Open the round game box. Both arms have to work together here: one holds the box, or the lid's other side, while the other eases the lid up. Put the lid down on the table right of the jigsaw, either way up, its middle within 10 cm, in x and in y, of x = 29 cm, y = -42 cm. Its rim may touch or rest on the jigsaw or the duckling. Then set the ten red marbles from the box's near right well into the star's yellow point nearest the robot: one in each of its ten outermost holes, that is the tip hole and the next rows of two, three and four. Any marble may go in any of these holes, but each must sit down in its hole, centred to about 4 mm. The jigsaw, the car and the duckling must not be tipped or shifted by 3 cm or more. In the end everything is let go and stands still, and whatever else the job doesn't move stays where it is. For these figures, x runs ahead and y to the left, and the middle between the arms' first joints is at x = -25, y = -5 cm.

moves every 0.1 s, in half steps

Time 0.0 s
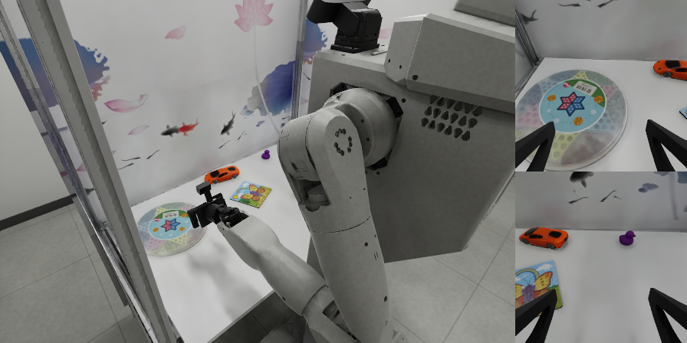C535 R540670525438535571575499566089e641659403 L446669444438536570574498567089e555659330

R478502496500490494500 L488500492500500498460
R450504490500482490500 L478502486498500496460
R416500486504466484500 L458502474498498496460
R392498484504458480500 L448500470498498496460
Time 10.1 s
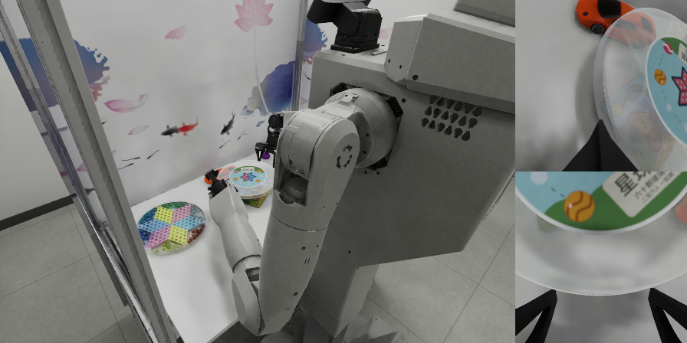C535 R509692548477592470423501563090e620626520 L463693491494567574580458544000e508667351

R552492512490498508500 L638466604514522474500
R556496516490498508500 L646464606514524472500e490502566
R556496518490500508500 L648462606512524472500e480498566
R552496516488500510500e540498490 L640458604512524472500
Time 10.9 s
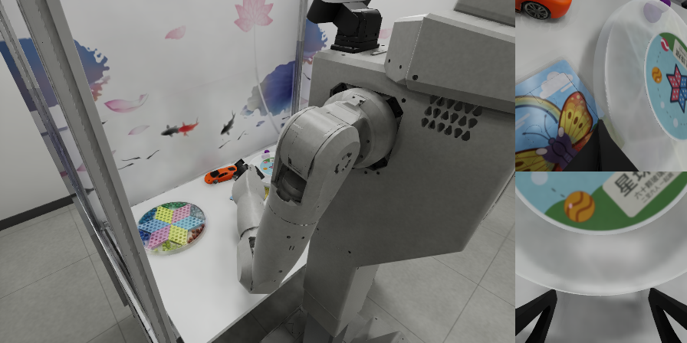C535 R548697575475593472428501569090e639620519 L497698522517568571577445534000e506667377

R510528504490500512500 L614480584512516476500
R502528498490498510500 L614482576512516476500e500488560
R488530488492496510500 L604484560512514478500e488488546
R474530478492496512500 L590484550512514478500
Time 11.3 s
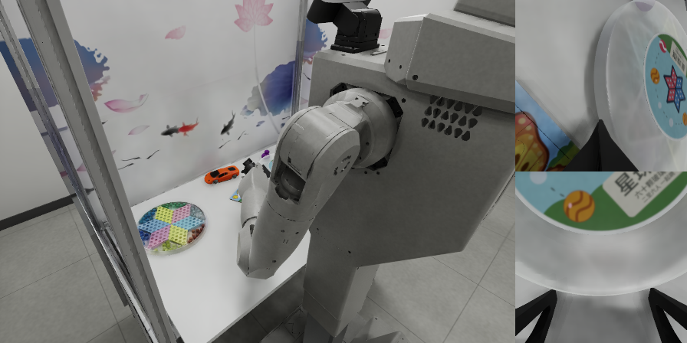C535 R559703583474593473430501571090e640620519 L506703531523568570575442532000e505665386

R458526470492496512500 L564486534512510482500
R454526466492496510500 L550492522508508486500
R462520470494496508500 L540492514506506490500e480494506
R472514478496498506500 L528494510506506494500e472492504
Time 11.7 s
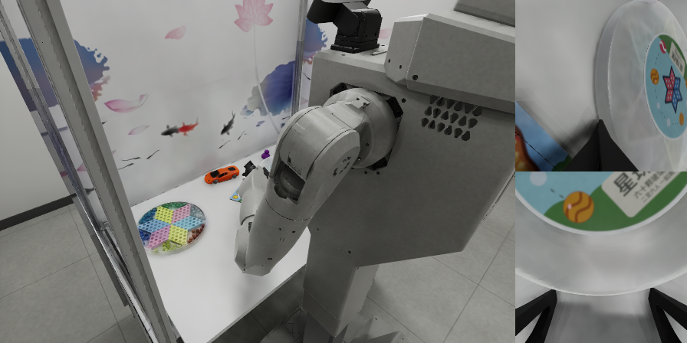C535 R560707584474593473431502572090e639621518 L507708533524568570574441532000e503664387

R482508486498500504500 L512492504504504496500
R488502492498502504500 L496496500502500498500
R502502500500502500500 L492504496500500500500
R510502506500504498500 L484510492498498502500e474494494
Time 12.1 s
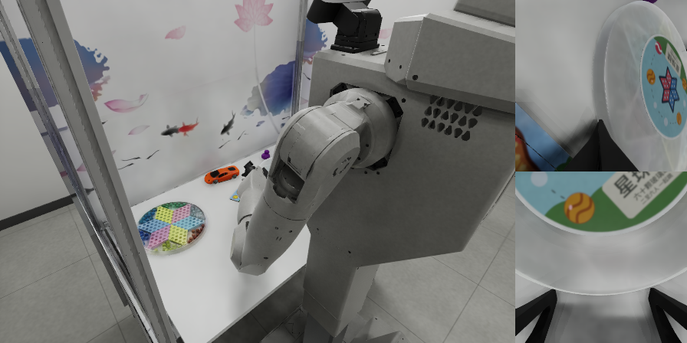C535 R560708583474593473431501573090e639621518 L507708533524567570574440531000e500664387

R510500508 L488508492e476494496
R502498504 L490504494
R500500500 L490502496
L494502498
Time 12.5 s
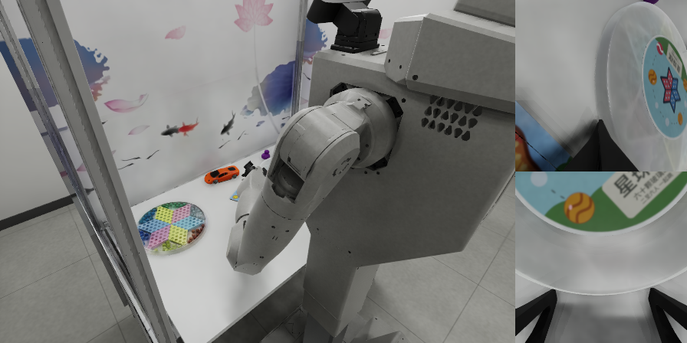C535 R561708584474593473432502573090e639621518 L507708533524567570574440532000e498663387

L496502496
L496502498
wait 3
R504496504 L496494494
R508490508500498502500 L494486490
R508476510 L488474488
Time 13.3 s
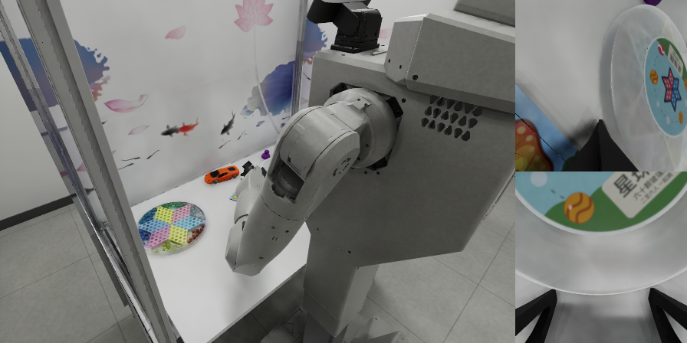C535 R561708584474593473432502573090e639621518 L505707532523568570574441532000e497663386

R508462512 L494464490e474494488
R492452502502498500460 L496464492504488498540e494502480
R468446490506494500460 L488466494508474498540
R428446458508490500460 L480458486512454498540
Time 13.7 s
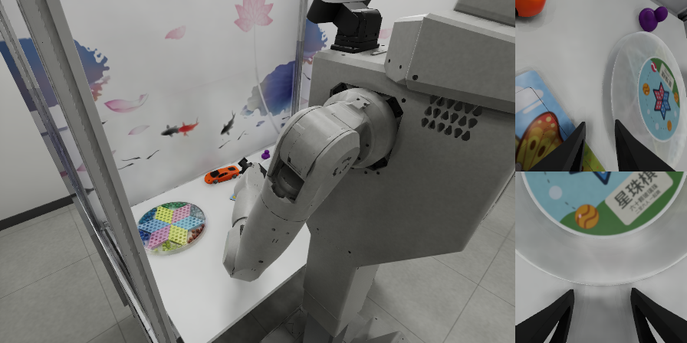C535 R560700583475593474430501572047e642618519 L499699529512566574569441541035e498664381

R402450430508486500464 L492454474514444498540
R388458408508484502480 L496450462516444500540
R392468402508484502494 L486454456514446500534
R398476400508484500500 L462456444512448502518
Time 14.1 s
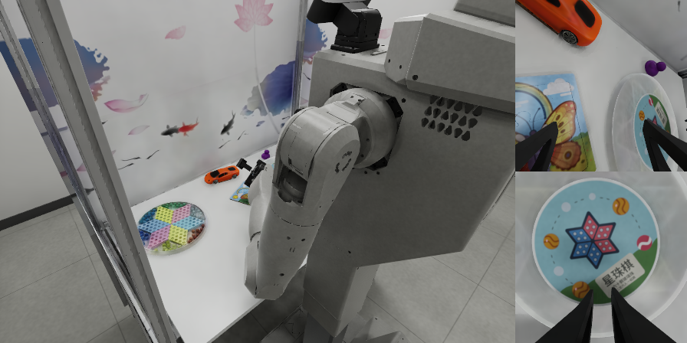C535 R540692566478595478424498565018e640619519 L494690521480559578551438560085e512668371

R398480398508484500500e466530492 L448454438510448504507e588510462
R396480396508484500500e456536490 L446456428508452506500e590508462
R394480392508484502500 L450460422508454504500
R398484390508486502500 L452466414506462504500
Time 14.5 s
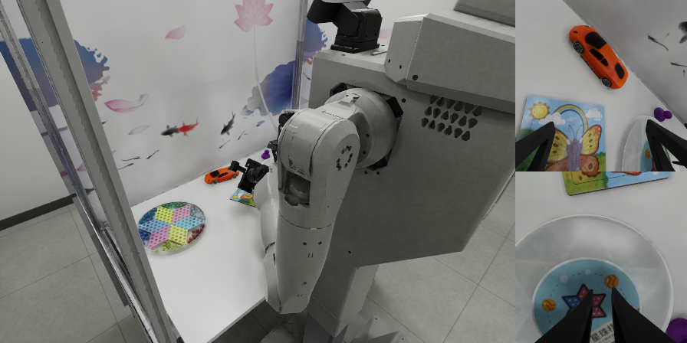C535 R521690546481597482418494557018e632624518 L481681506451553570533437570089e526669363

R402486392508486500500 L434464406504462508500e574498464
R400484392508484500500 L416464396500464510500e580494464
R396480394508484502500 L426468392500468506500
R396480392508484502500 L444470394498478504500
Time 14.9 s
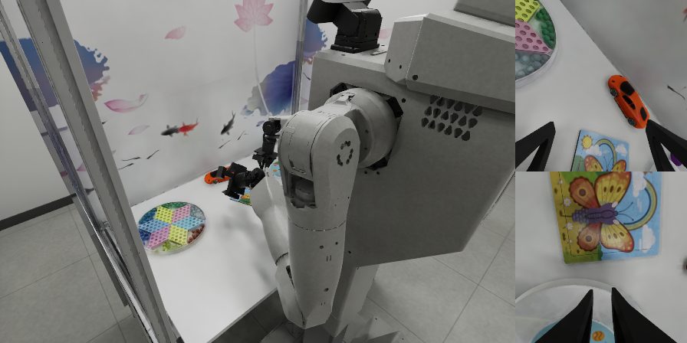C535 R504689526484598486413493549018e619630516 L465674486433549556519439577089e536668355

R398484390508484502500 L426466384496480508500e556490458
R398486388508484502500e408528478 L412466372494484510500e560486458
R400486388508486502500 L428472374494488506500
R400490386508486502500 L448474384494500504500
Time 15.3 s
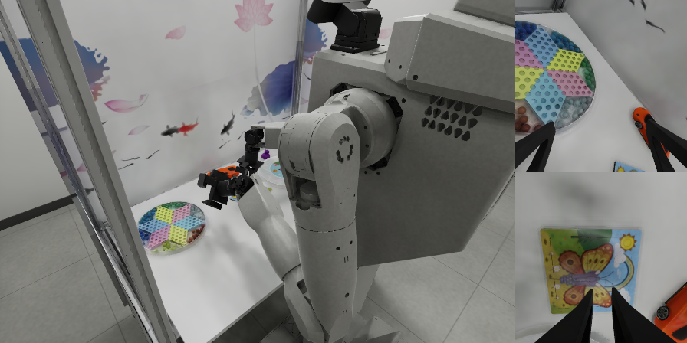C535 R488688507486599491409491541018e604634513 L449667463425546547515443581089e543667347

R402492386508484500500 L434470376490502508500e520484438
R402492390508484502500 L428468366486506512500e522480434
R400492392508486502500 L448472378488510508500
R402498390508486500500 L466476390488522506500
